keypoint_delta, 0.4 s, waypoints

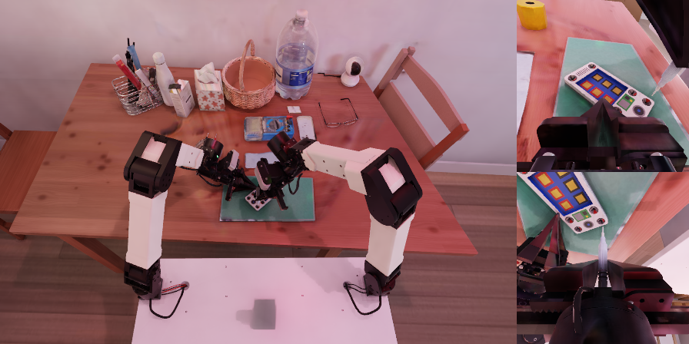R 16 830 409, -56 80 -19, 31 0 -95, 11. L 3 898 476, 89 41 -20, -14 -17 -98, 0. Camera 923, 2 86 51, 100 -2 0

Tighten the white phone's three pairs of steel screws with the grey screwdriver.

R499506515503496469501496492 L498504499498507504498507504
